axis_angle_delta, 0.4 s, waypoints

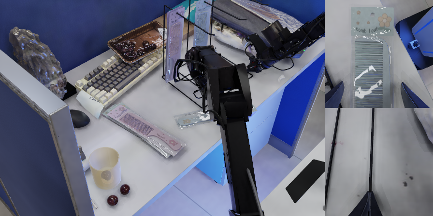R 420 -257 12, 61 10 -78, -5 -98 -17, 4. L 352 -28 17, -22 -41 -89, -90 44 3, 77. Camera -135 694 843, 52 -49 -70, -69 -73 0

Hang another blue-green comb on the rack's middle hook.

right position: 0.0 0.0 0.0; rotation: -0.62 0.32 -0.71 0.1; gripper: 0.0
left position: 0.1 0.1 -0.4; rotation: 0.20 -0.55 0.81 0.1; gripper: 7.6
